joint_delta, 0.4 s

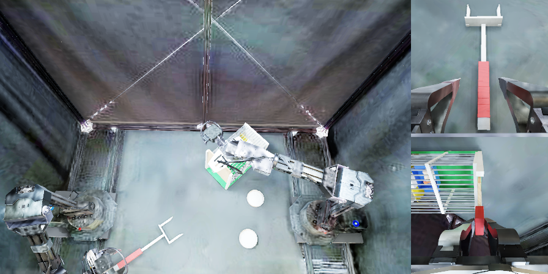R joints -20 4 -5 -9 72 29, 176 -59 255, 25 23 -94, -68 73 0, 14. L joints -80 2 48 42 72 -142, -164 301 78, 44 -58 -69, -80 -59 -2, 50. Camera -175 7 1144, 44 -1 -90, 2 -100 2

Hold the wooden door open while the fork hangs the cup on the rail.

R501511608489381525486 L499487489497512511501
